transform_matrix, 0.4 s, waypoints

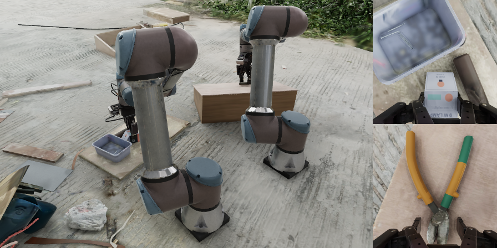R 510 -521 127, -23 14 -96, -96 15 25, 64. L 550 210 49, 0 0 -100, 99 -17 0, 52. Camera -504 709 845, 66 -52 -54, -61 -79 1
right matrix: -0.178 -0.957 -0.231 0.510 -0.979 0.149 0.137 -0.521 -0.097 0.250 -0.963 0.127; gripper: 0.064
left matrix: 0.170 0.985 0.000 0.550 0.985 -0.170 0.001 0.210 0.001 0.000 -1.000 0.049; gripper: 0.052

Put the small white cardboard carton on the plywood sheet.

right matrix: -0.179 -0.957 -0.230 0.510 -0.979 0.150 0.138 -0.521 -0.097 0.250 -0.963 0.126; gripper: 0.024
left matrix: 0.170 0.985 -0.003 0.549 0.985 -0.170 0.002 0.211 0.002 -0.003 -1.000 0.049; gripper: 0.067
